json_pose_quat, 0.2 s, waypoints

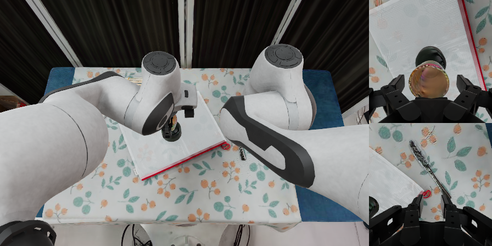R 495 -151 167, 0 -1 -100, -44 -90 1, 30. L 511 93 124, 1 1 -100, -100 -7 -1, 85. Camera 200 31 873, 38 1 -93, 2 -100 0
{"right": {"position": [0.495, -0.151, 0.167], "rotation": [0.003, 0.974, -0.229, -0.002], "gripper": 0.030}, "left": {"position": [0.511, 0.093, 0.124], "rotation": [0.010, -0.731, 0.683, 0.000], "gripper": 0.085}}

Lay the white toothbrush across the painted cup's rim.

{"left": {"position": [0.513, 0.100, 0.165], "rotation": [0.009, -0.742, 0.670, 0.000]}}
